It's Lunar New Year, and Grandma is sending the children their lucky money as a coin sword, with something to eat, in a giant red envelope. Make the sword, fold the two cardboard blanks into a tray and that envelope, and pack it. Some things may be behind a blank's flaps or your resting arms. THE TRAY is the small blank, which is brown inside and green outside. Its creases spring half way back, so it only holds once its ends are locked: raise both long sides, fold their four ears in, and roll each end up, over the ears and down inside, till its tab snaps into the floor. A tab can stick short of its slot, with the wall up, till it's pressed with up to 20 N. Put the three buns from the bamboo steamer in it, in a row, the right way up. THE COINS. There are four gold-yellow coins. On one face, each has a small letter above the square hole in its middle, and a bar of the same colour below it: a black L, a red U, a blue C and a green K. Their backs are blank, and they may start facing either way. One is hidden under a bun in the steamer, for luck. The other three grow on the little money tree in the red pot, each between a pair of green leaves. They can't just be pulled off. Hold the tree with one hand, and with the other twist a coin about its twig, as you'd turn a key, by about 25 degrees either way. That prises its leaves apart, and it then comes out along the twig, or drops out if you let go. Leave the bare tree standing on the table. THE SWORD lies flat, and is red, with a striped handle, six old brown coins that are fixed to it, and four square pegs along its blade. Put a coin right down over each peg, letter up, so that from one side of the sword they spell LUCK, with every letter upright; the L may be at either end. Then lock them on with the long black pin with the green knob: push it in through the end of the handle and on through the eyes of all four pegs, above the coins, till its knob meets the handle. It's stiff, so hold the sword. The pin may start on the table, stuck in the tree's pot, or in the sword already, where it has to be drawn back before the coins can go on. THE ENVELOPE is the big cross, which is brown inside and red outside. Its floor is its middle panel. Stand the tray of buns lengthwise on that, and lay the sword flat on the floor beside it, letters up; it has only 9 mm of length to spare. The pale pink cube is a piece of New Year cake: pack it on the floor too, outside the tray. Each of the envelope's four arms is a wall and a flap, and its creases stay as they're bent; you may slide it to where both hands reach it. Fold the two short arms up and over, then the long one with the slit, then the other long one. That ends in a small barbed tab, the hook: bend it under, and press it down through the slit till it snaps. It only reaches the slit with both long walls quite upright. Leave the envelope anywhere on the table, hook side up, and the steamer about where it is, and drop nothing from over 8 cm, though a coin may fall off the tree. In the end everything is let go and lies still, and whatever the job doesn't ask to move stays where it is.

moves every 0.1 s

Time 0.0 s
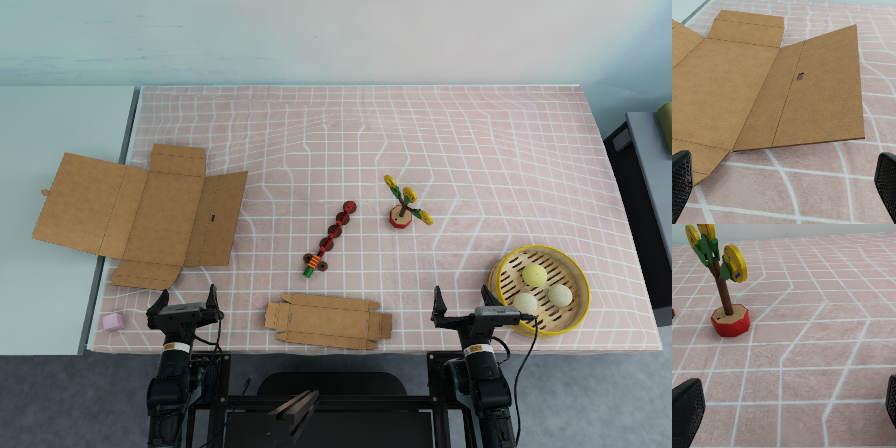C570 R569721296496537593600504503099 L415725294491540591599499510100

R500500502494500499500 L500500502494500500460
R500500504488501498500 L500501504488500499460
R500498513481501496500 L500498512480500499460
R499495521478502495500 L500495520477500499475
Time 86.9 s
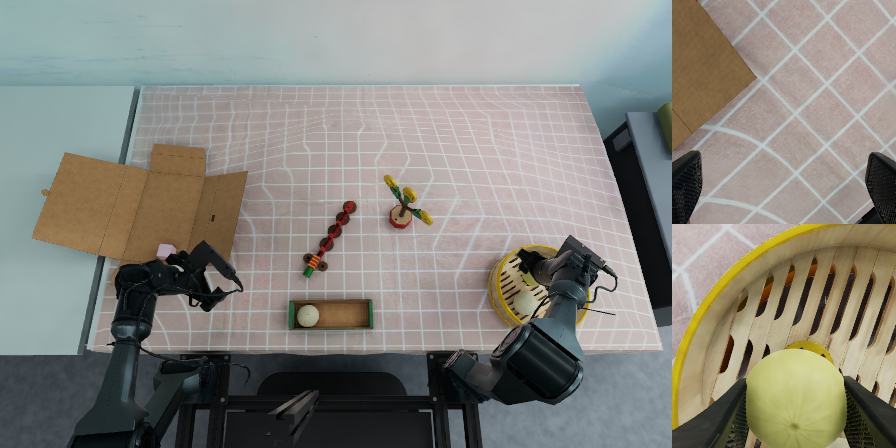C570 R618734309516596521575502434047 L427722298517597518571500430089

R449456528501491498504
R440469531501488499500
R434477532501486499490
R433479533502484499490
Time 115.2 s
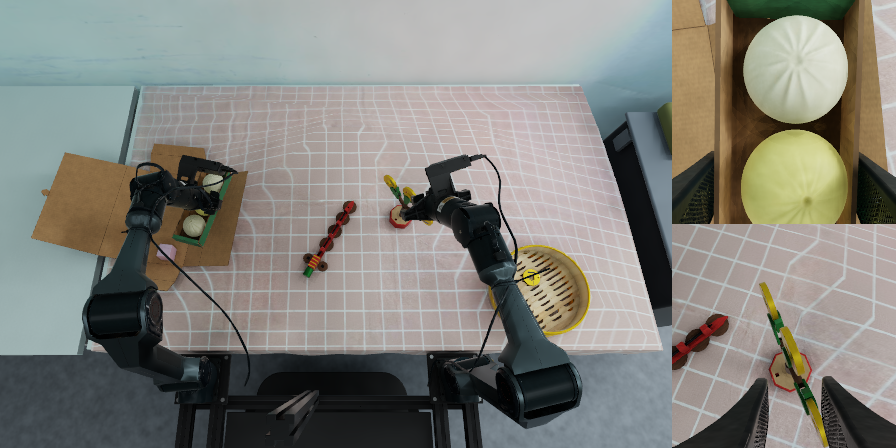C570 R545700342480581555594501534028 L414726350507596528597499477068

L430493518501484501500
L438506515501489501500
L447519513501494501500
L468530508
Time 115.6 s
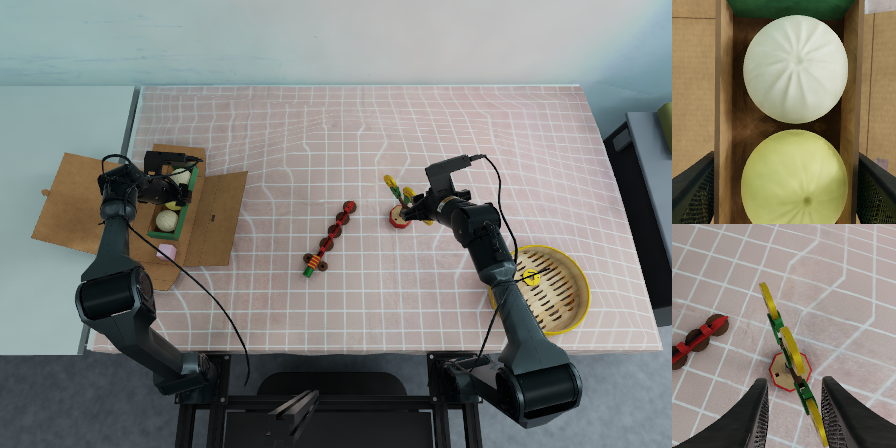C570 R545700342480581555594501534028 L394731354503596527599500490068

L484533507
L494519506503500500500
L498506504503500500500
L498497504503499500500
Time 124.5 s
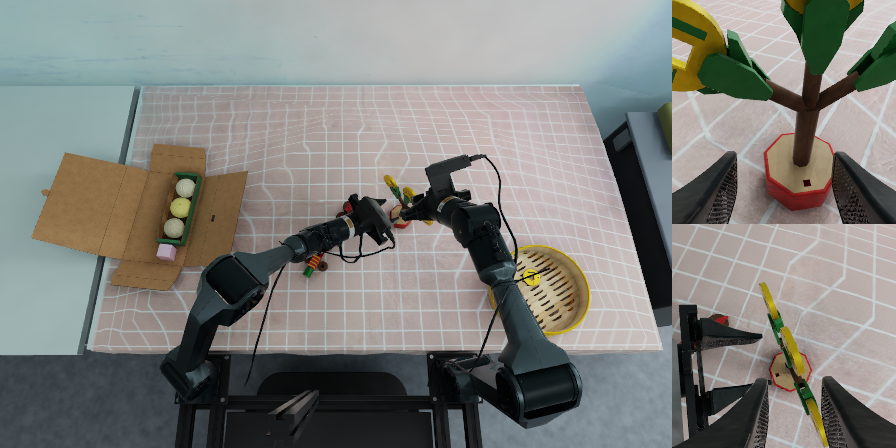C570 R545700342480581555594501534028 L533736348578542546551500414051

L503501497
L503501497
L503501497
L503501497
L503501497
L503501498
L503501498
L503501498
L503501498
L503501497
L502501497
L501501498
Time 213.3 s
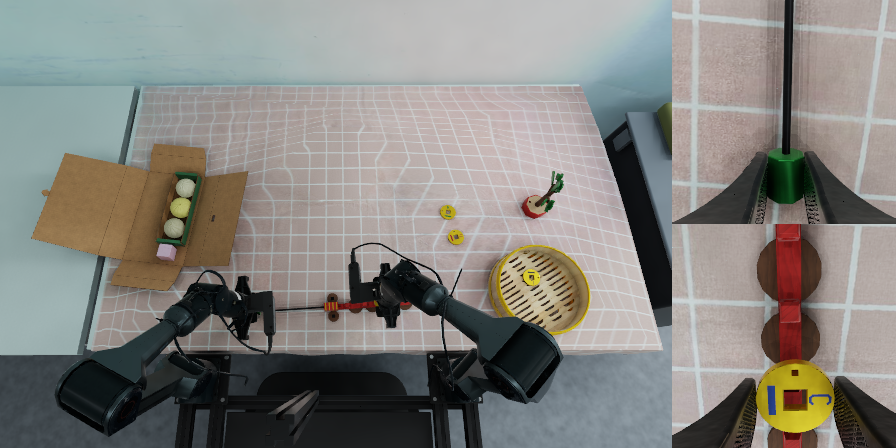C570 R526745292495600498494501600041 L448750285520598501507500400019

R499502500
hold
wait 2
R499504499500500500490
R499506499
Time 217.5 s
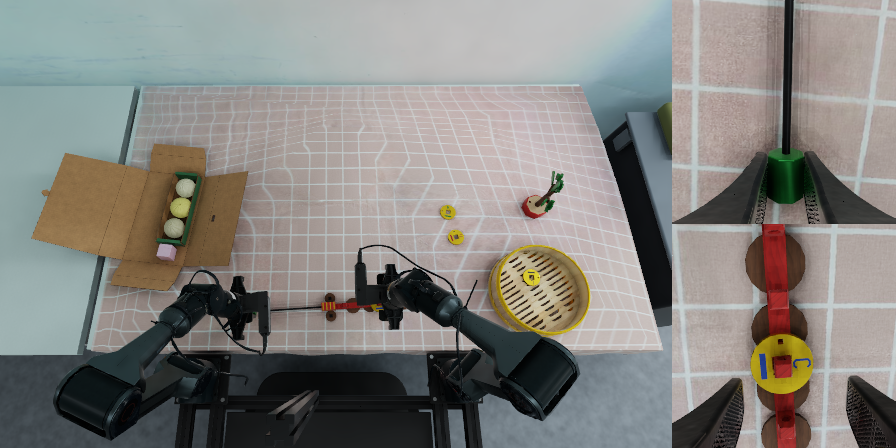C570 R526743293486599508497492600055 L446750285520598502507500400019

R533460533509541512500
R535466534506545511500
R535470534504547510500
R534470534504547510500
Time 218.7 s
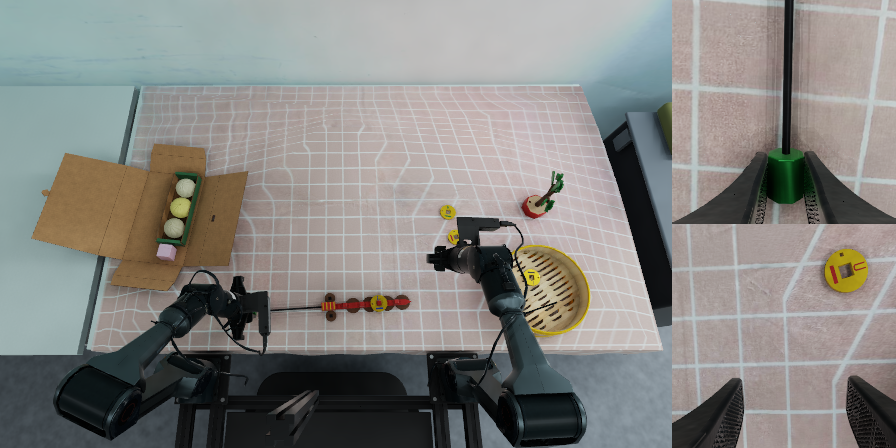C570 R568726315498596527600504492055 L446750285520598502507500400019

R545494513497548507500
R545495512498548507500
R547496509498548507500
R548497506498548506500
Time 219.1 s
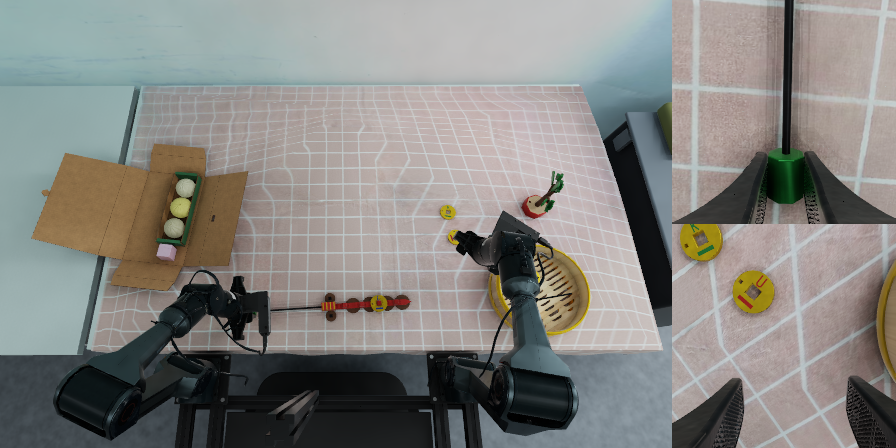C570 R583727317504597522580510441055 L446750285520598502507500400019

R549498501498548506500
R550499497498548506500
R553502492497548505500
R554503488497548505500
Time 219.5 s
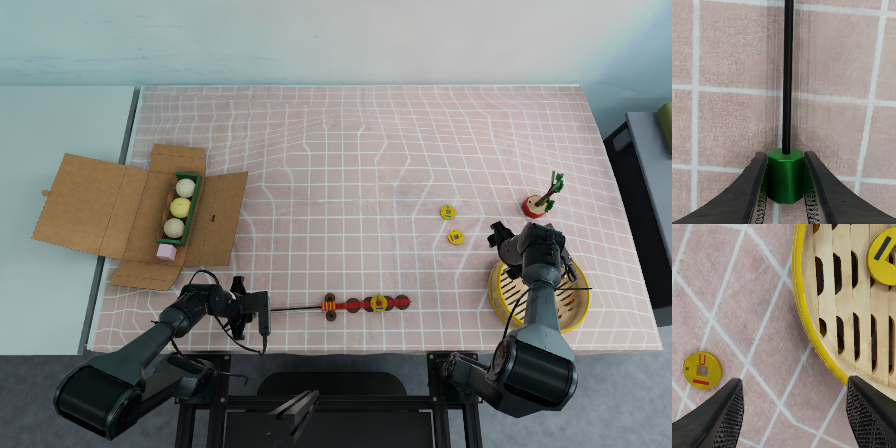C570 R599728314508599514536510407055 L446750285520598502507500400019

R559506484497546504500
R563508481497544503500
R553515484495531503500
R540521488493520504500
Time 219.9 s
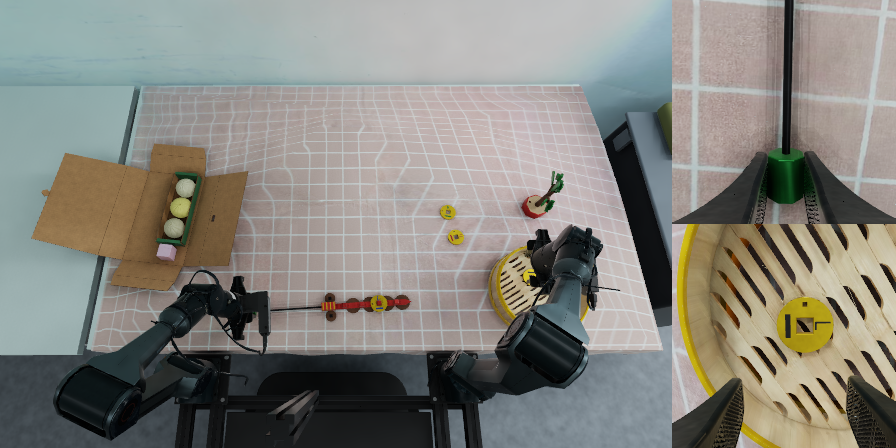C570 R617734308507600504491505401055 L446750285520598502507500400019

R522514495495509503500
R512504499498504501500
R506497502
R505495502
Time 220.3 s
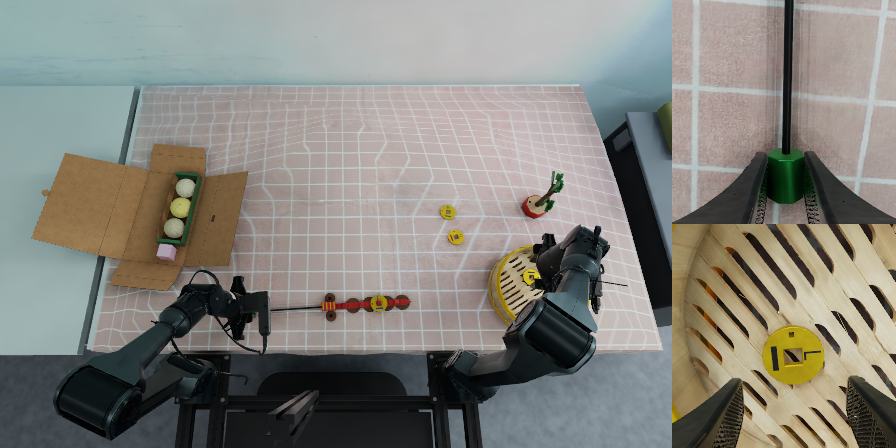C570 R620737306504600500486501401055 L446750285520598502507500400019

R505495502
R504495502
R504495502
R504495502
R504495502
R504495502
R504496501
R503498501
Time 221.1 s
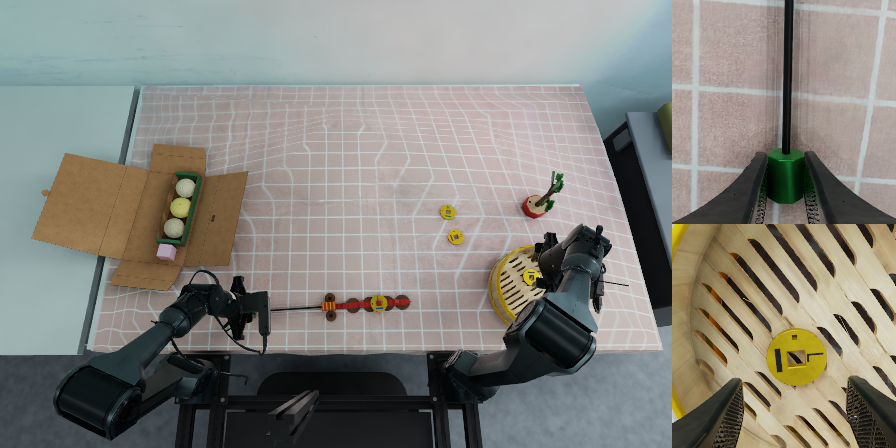C570 R621737307505600501486501401055 L446750285520598502507500400019

R501499500
R501499500
hold
R500511500501496500500
R500524499501492500500
R500527499500492500500
R500524500500495500500
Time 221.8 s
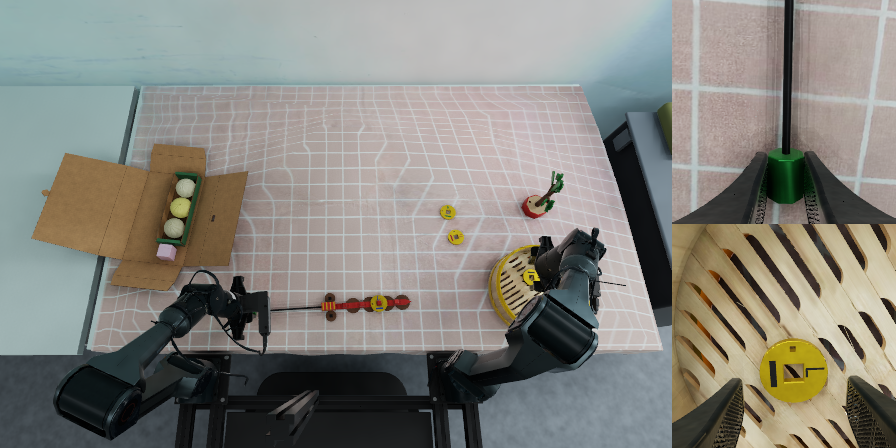C570 R621742306505600500491501400055 L446750285520598502507500400019

R499519501
R499518500
R499513500
R498508500
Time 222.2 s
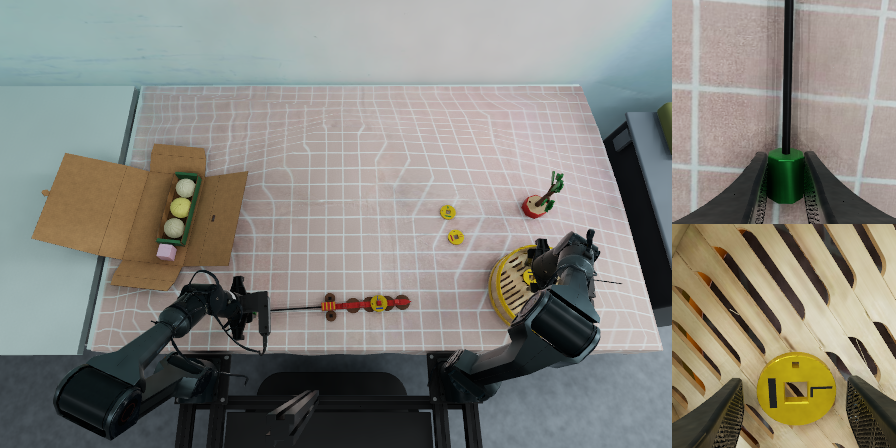C570 R621746306505600500492501400055 L446750285520598502507500400019

R498504500
R498504499
R498504500
R498504500
R498504500501499500472
R498504500501499500472
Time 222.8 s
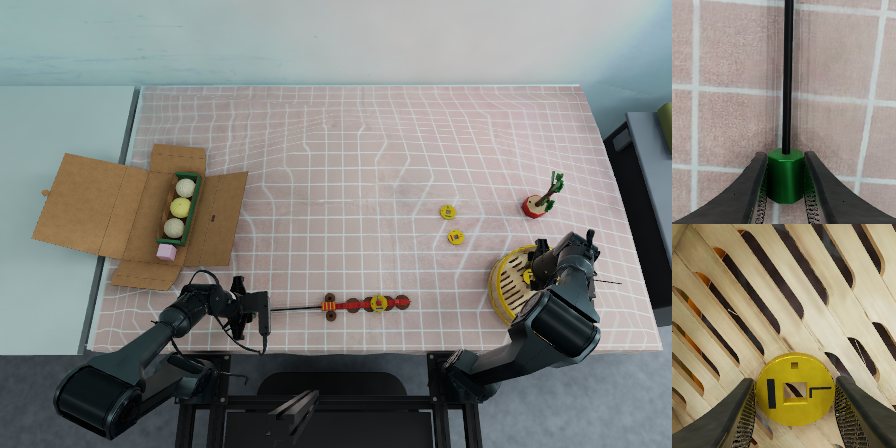C570 R621746306505600500492501400042 L446750285520598502507500400019

R498504500501499500486
R498503500501499500487
R498504500501499500487
R498504500501499500487
R498504500
R498504500
R498487500505499496490
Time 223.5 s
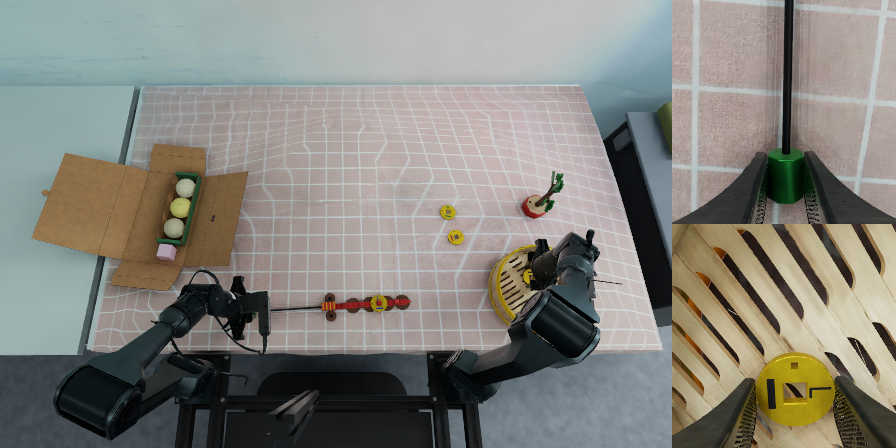C570 R621746306505600501492501400041 L446750285520598502507500400019

R499470501509499493490
R491450503514492488490
R484437506517486485490
R460453509512471488490
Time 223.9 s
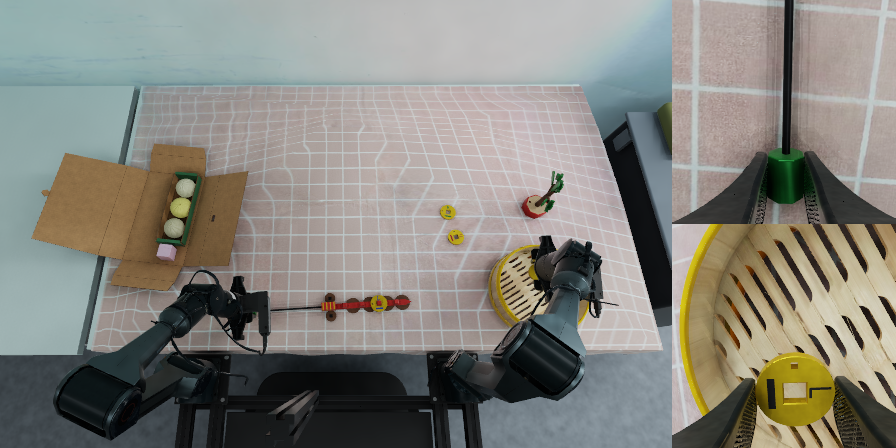C570 R618731307517597516502516401041 L446750285520598502507500400019

R441474513505460492490
R431491514500452494490
R431497513498450495490
R434498511497450495490
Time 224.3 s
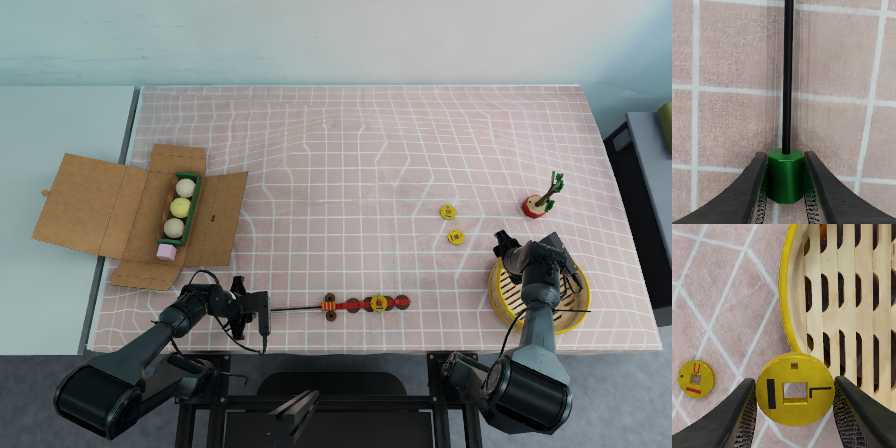C570 R600727312514596525546516413041 L446750285520598502507500400019

R436498510498450494490
R438498510498450494490
R439498509498450494490
R439498509499450494490
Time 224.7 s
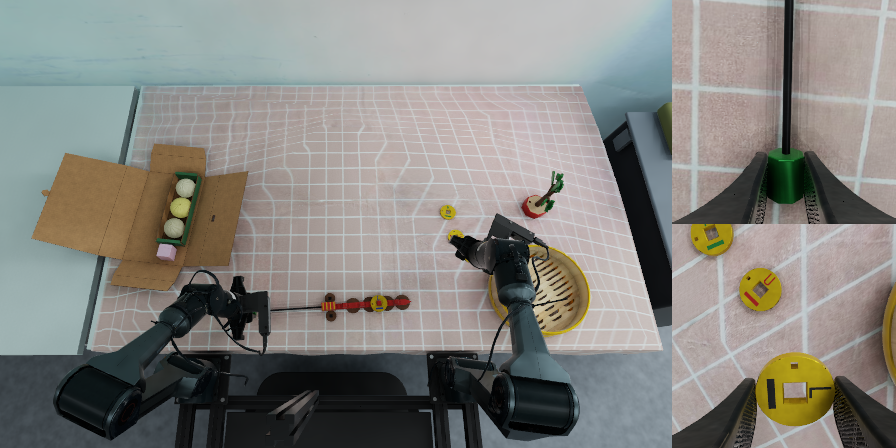C570 R577728317504596527591508459041 L446750285520598502507500400019

R439497510499450494490
R438497511500450494490
R437497512500450494490
R437498505500450494490
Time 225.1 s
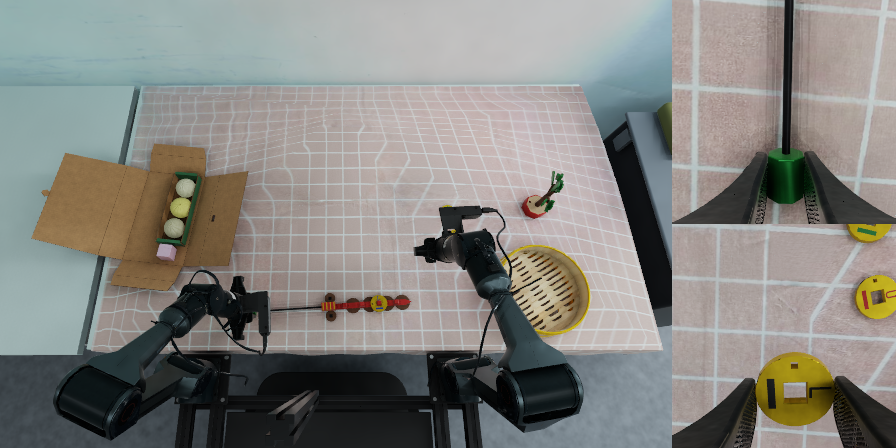C570 R557727321496597525599500515041 L446750285520598502507500400019

R436499498500451495490
R438502485500451495490
R440503475499450495490
R443505465499450495490
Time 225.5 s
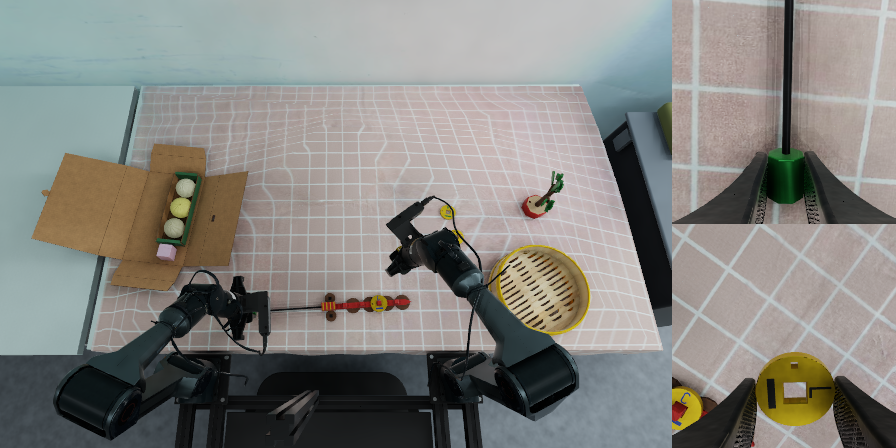C570 R536729316489597520575495566041 L446750285520598502507500400019

R444505460499450495490
R443506455499450495490
R443508452499450495490
R442513450498455495490
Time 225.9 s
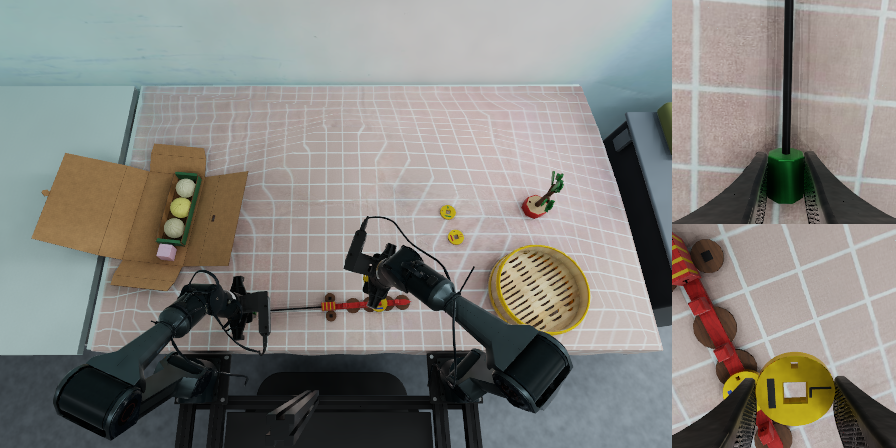C570 R520731303486598512533493594041 L446750285520598502507500400019

R440516450497459495490
R457527465494473493490
R474536480492485490490
R489526493494495493490
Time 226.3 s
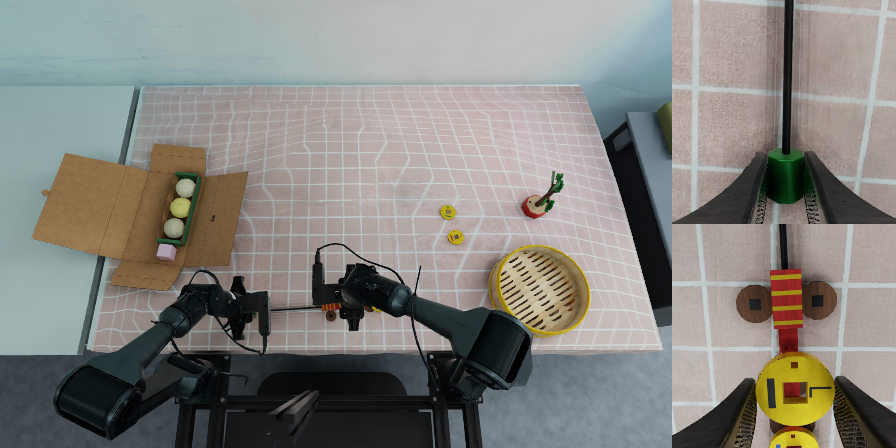C570 R505740291493600501497498600041 L446750285520598502507500400019

R494511497497498497490
R495500498
R495497499
R495497499
R495498498
R495498498
R496498498
R496498498
R496498498
R496498498
R496498498
R496498498
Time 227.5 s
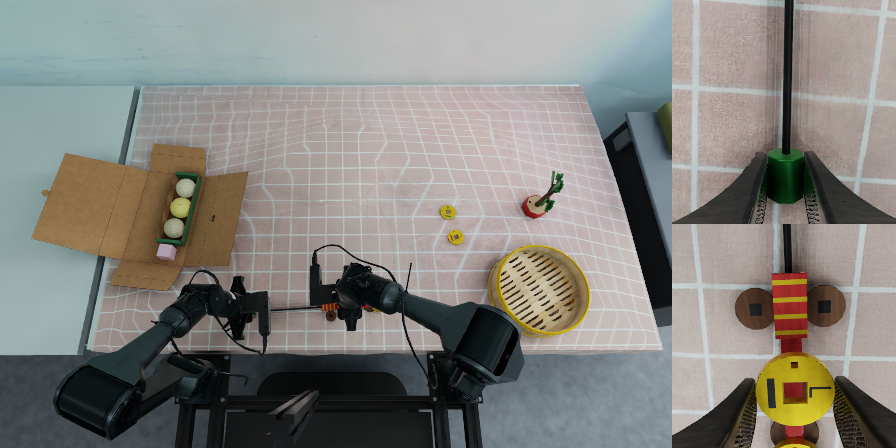C570 R504744291496600499496501600041 L446750285520598502507500400019

R497498499
R498498499
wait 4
R500503500
R501506500
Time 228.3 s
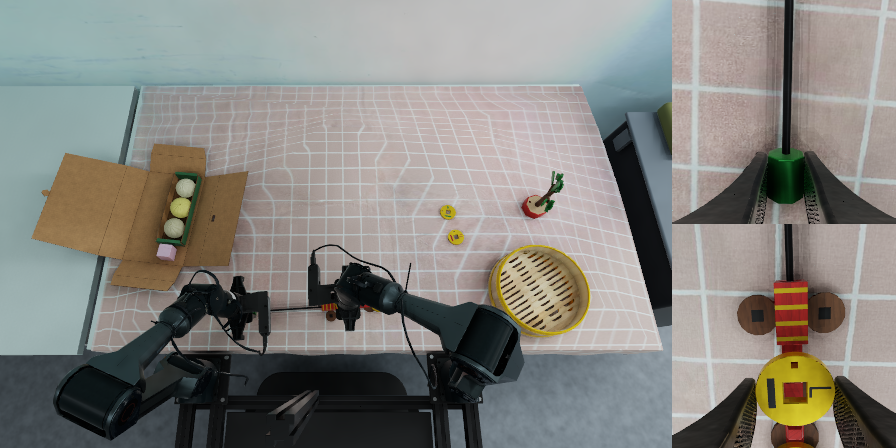C570 R503743290495600499495501600041 L446750285520598502507500400019

R502508499500499499490
R503509499
R503507499
R503506499
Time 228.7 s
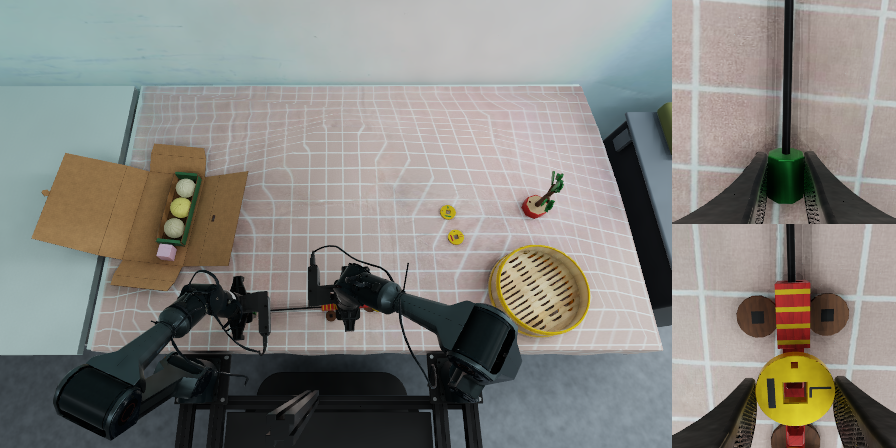C570 R503745290496600499495501600041 L446750285520598502507500400019

R503504499
R503504499
R503504499
R503504499
R503504499
R503504499
R503503499
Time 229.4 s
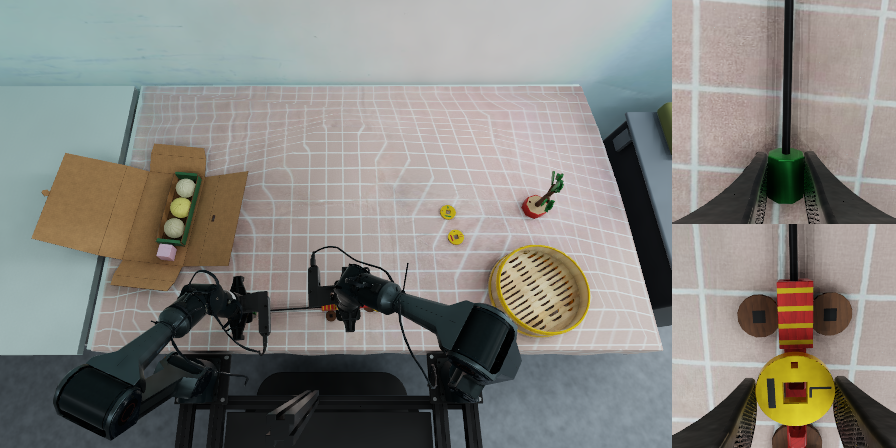C570 R503745290496600498495501600041 L446750285520598502507500400019

R502502500
hold
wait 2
R501503501
R501506501
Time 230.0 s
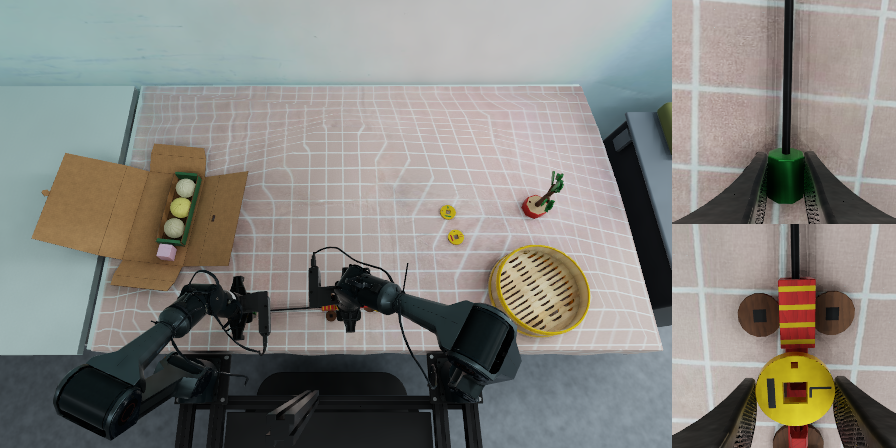C570 R503746290496600498495501600041 L446750285520598502507500400019

R500508501
R500509501
R500510501
R501508501
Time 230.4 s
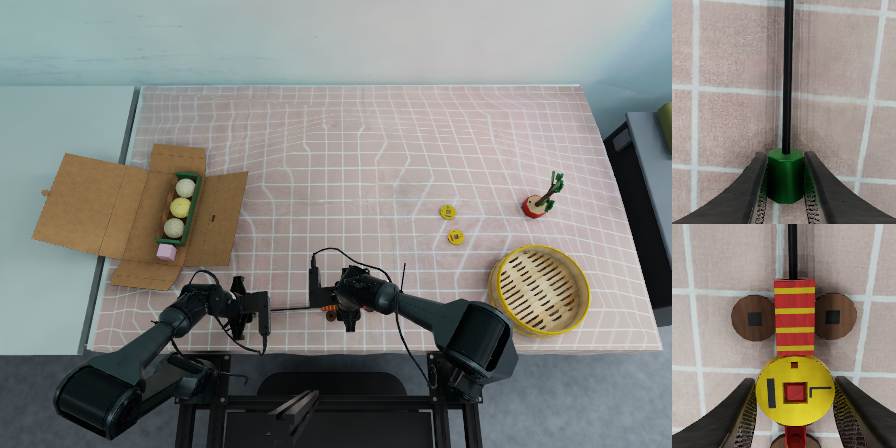C570 R503749290496600499494501600041 L446750285520598502507500400019

R501506501
R500503500
R500503500
R500503500
R500503500
R500503500
R501503500
R501503500
R500502500 L497500500
R500501500 L494500499
L493500499
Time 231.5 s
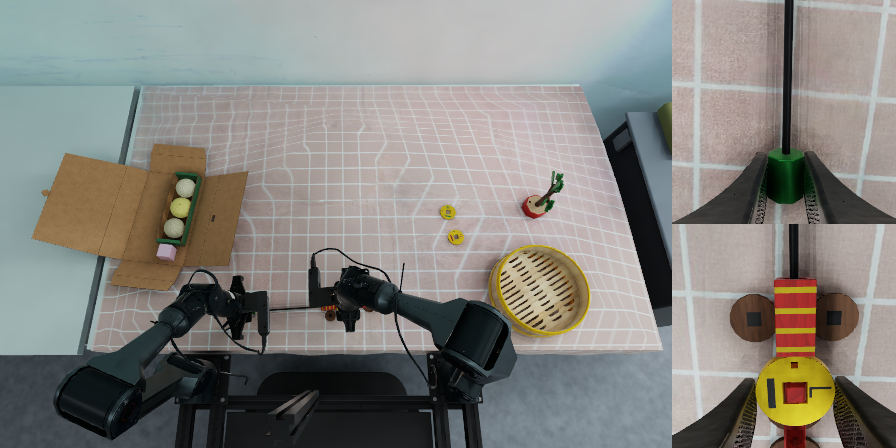C570 R503749290496600499494501600041 L445750285520598502507500400019

L495500498
R503501499 L497500497
R503500499 L498499497
R503500499 L498499497
R502502499 L498500497
R502505499 L498500497
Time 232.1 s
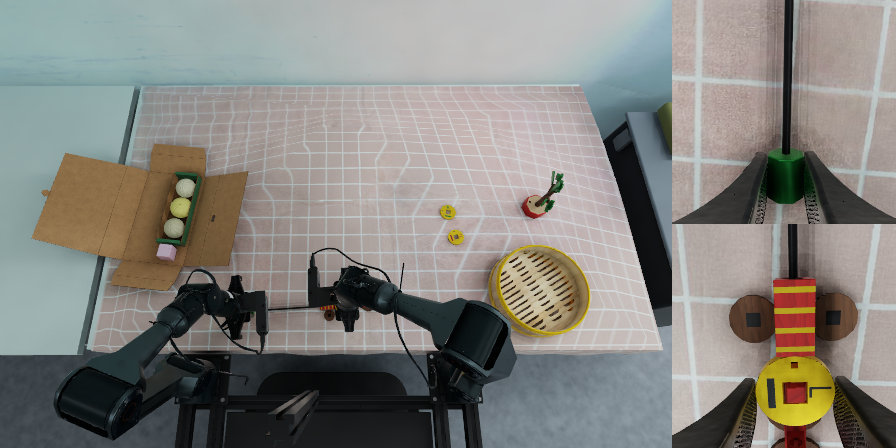C570 R502749291495600500494500600041 L444750286520598502507500400019

R502506499 L498500497
R503507499 L498499498
R503506499 L498499498
R503504499 L499500498
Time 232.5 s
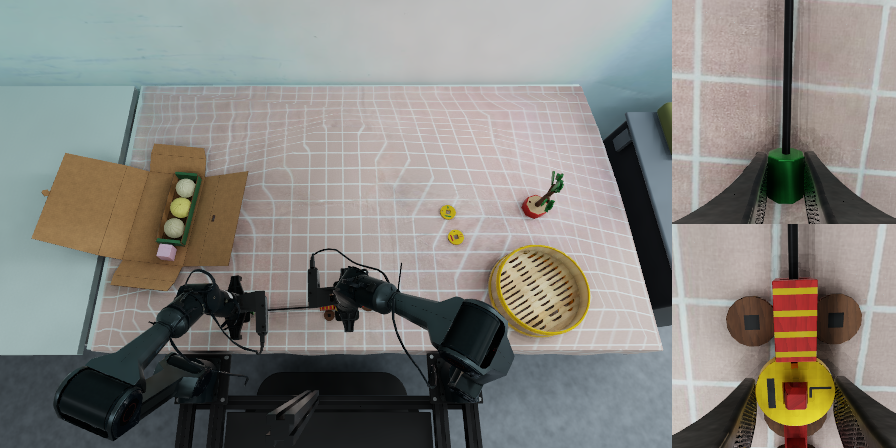C570 R502751291495600499494500600041 L444750285520598502507500400019

R503503499 L499500498
R504502499
R503502499
R503501499
R504501499
R504501499
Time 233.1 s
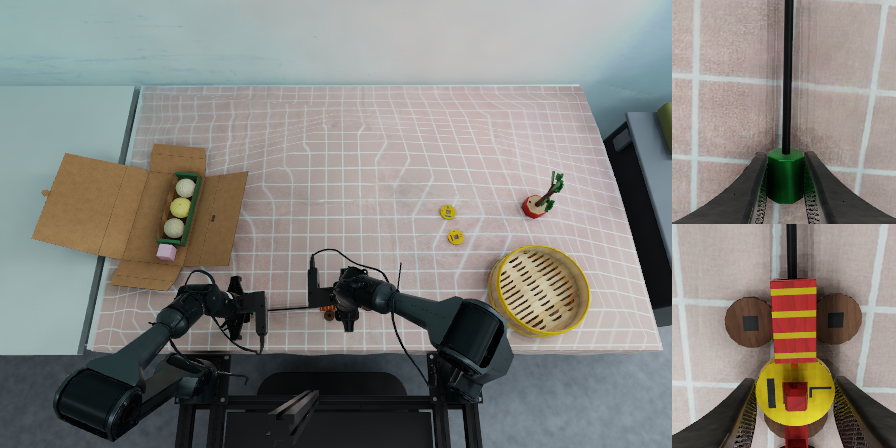C570 R502751291495600499494501600041 L444750285521598501507500400019

R503501499
R503501499
R503501499
R504501499
R504501499
R503501499
R503501499
R503501499
R503501499
R503501499
R503501499
R502501500
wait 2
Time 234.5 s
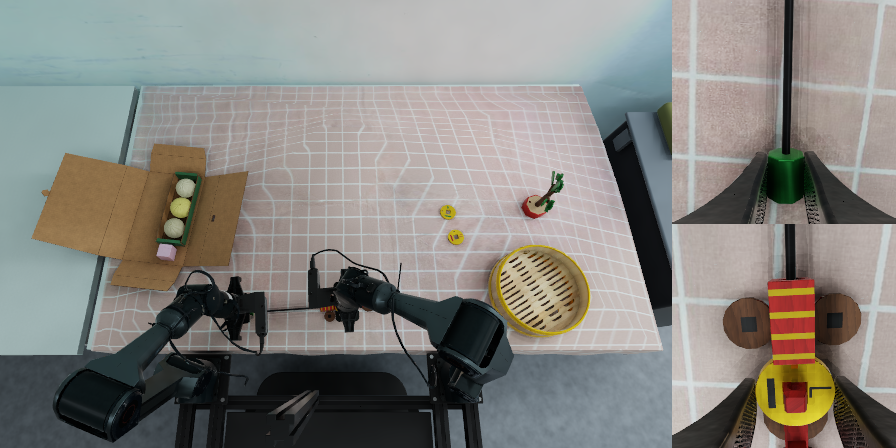C570 R503751290495600499494501600041 L444750285521598501507500400019

R501500500500501500515
R501500500500501500515
R501500500500501500510
R499499502
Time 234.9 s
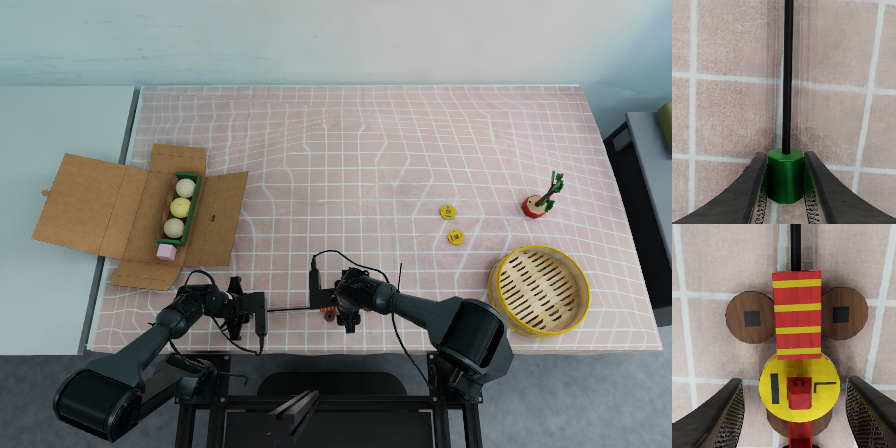C570 R503752290496600499494501600055 L444750285520598501507500400019

R498498502
R498498502
R498498502
R498498502
R498496502
R498494501
R500479503
R502464504
R522462519501510501500
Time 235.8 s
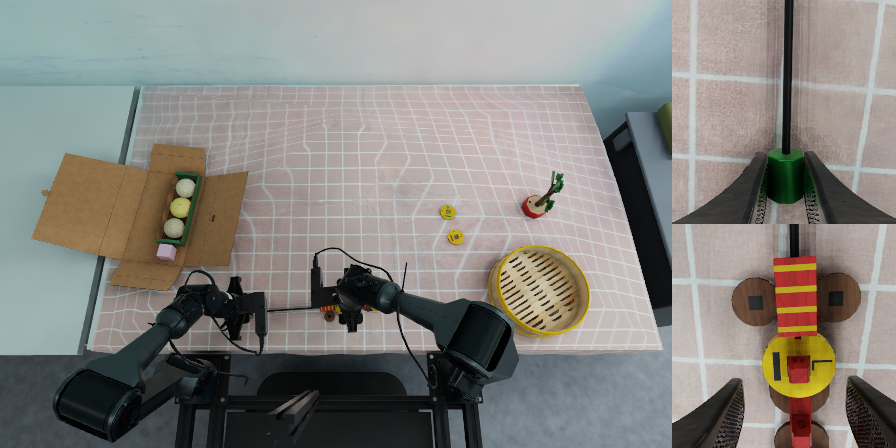C570 R506747291497600498496502600055 L444750285520598501507500400019

R543468533502520502500
R558480542502531501500
R565489543501538501500
R567493542501543501500
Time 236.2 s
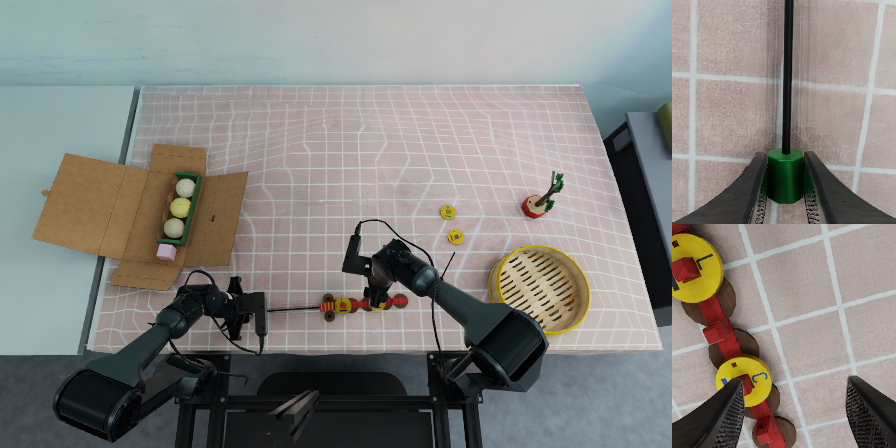C570 R525741304496600500531501595055 L444750285520598501507500400019

R567493542501546501500
R566493542501548501500
R566493542501548501500
R565492544502546501500
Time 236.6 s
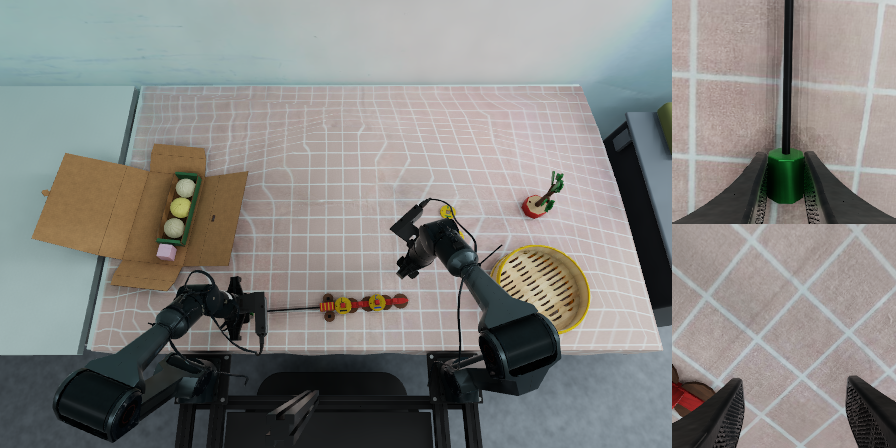C570 R549740318497600502576501565055 L444750285520598501507500400019

R565492546502544501500
R565494546502537501500
R566494546502531501500
R551504537502518501500
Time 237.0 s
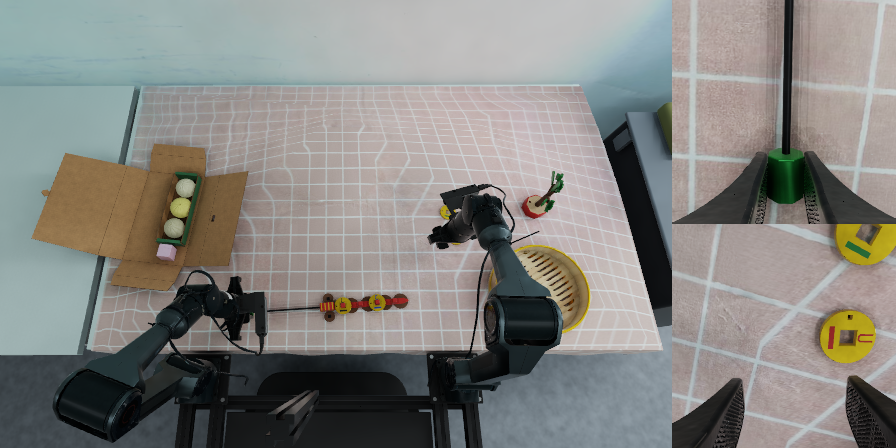C570 R572739331498600504596500527055 L444750285520598501507500400019

R536514528501508501500
R517512516
R506505512
R501497510504499500500
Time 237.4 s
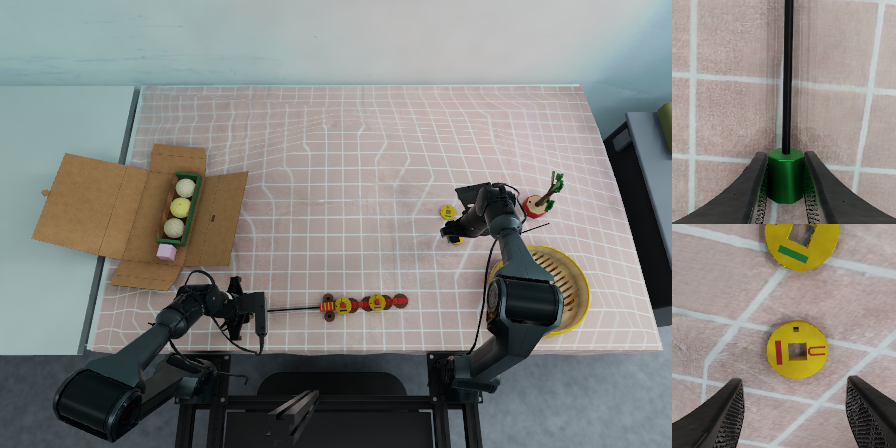C570 R579743334498600501597502523055 L444750285520598501507500400019

R500496509504500500500
R500496509504500500500
R500496508503500500500
R500496508
R500496507
R500496507
R500496507
R500496507
R500496507
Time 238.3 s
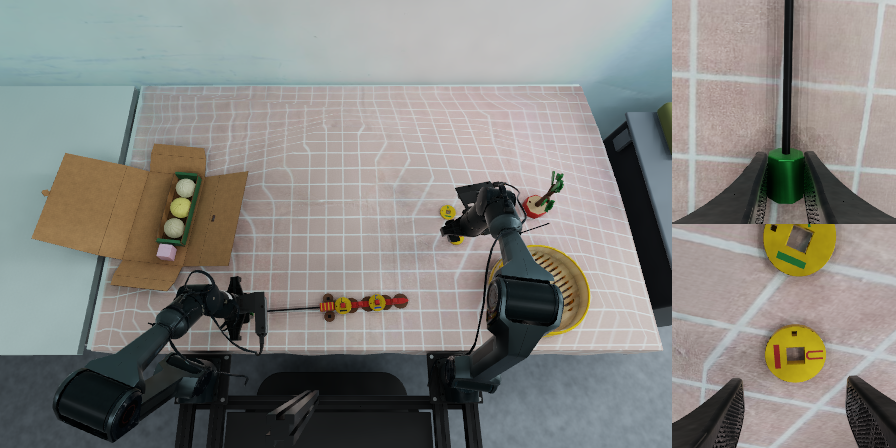C570 R579743335498600502597501523055 L444750285520598501507500400019

R500496507
R500497505
R500498503
hold
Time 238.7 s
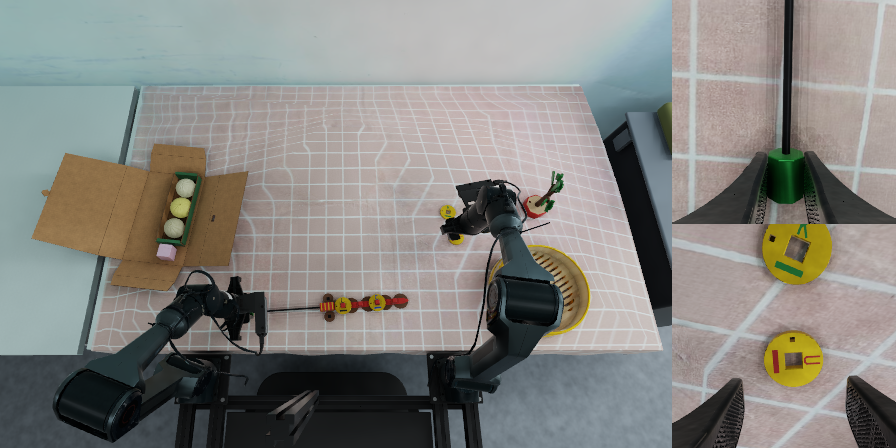C570 R579743336498600504597501523055 L444750285520598501507500400019

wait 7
R499513499
R499525498
R499528497
R498527494
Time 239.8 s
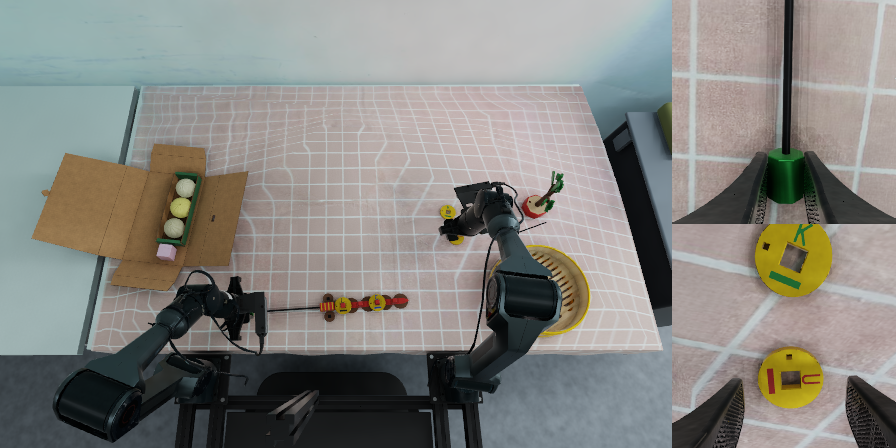C570 R579748337498600506597500523055 L444750285520598501507500400019

R498522494
R498520495
R498515495
R498510494
